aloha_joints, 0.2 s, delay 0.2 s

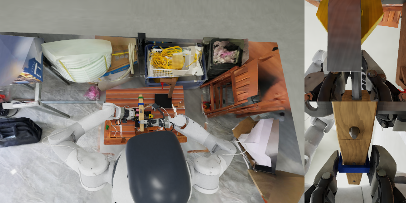R joints -64 -46 23 -102 42 -11 38, 272 77 232, -5 100 0, 0 0 -100, 42. L joints 49 -37 -11 -94 -124 37 -8, 341 80 147, 4 -86 -51, 100 5 0, 16. Camera 73 3 1325, 30 1 -95, 4 -100 0
[0.859, -0.644, -0.187, -1.646, -2.168, 0.644, -0.134, 0.13, -1.116, -0.809, 0.399, -1.773, 0.727, -0.197, 0.672, 0.33]

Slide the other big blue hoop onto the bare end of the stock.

[0.859, -0.644, -0.188, -1.645, -2.168, 0.644, -0.134, 0.05, -1.098, -0.827, 0.406, -1.737, 0.738, -0.195, 0.689, 0.19]
